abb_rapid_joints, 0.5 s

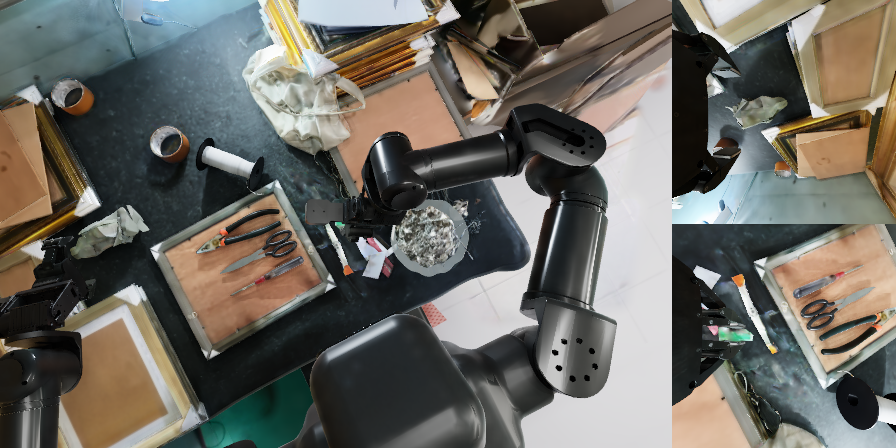R joints -80 -45 95 -120 -107 65 -29, 332 -86 50, 11 23 -97, 90 -44 0, 20. L joints -23 86 -35 -102 170 -4 45, 507 475 133, 57 -7 -82, 80 -21 57, 104. Camera 225 -3 967, 13 -7 -99, -43 -90 0
T_ROB_R: MoveAbsJ [-79.9,-44.6,94.6,-120.4,-106.9,65.1,-29.2], vmax, fine, tool0;
T_ROB_R: g_MoveTo 20.4;
T_ROB_L: MoveAbsJ [-22.5,85.7,-34.6,-101.9,170.0,-3.6,45.0], vmax, fine, tool0;
T_ROB_L: g_MoveTo 103.6;

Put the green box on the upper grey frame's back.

T_ROB_R: MoveAbsJ [-81.4,-45.9,91.9,-121.1,-109.1,67.7,-29.0], vmax, fine, tool0;
T_ROB_R: g_MoveTo 0.0;
T_ROB_L: g_MoveTo 104.4;
